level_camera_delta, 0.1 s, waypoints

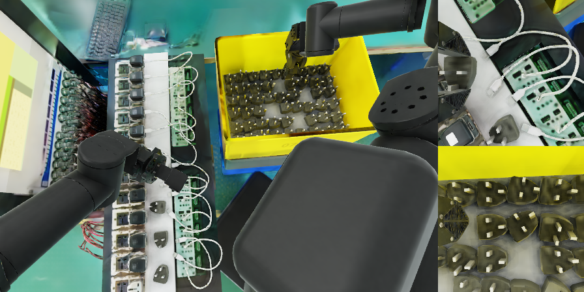R 271 820 507, 0 100 0, 11 0 -99, 0. L -200 731 116, -4 100 2, -47 0 -88, 47. Camera 817, 0 97 26, 100 0 0

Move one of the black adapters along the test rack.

R499500499500500500500 L498513498500505501489
